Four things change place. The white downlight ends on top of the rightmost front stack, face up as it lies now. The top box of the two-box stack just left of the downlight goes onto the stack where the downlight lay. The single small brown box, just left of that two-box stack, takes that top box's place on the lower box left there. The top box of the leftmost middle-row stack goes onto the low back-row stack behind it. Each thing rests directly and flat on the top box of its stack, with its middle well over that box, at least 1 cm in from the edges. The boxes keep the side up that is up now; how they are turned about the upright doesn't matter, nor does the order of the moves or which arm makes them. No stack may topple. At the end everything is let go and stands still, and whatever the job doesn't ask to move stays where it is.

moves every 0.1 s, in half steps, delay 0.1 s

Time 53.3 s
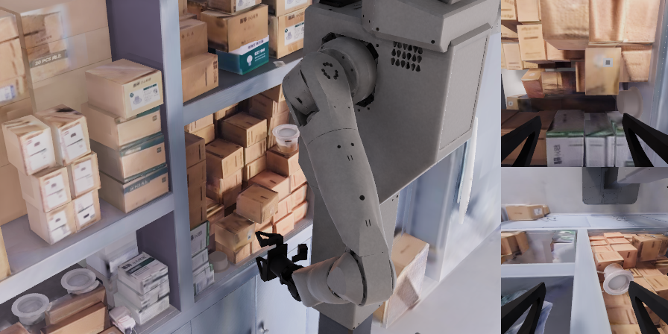C529 R574697724497600497431495428090e680654751 L506784646444500583500600500088e565712524

done
